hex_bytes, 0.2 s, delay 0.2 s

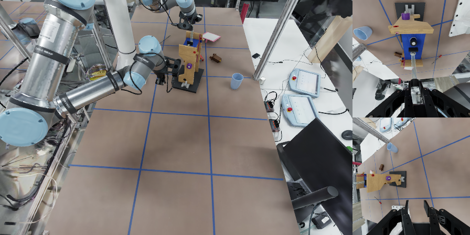R -58 663 726, 13 89 44, -25 45 -85, 47. L 100 566 1121, 22 70 68, -95 0 31, 25. Camera 1008, 0 82 58, 100 0 0

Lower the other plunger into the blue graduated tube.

80080080080080080076F84980184B800800800FFD
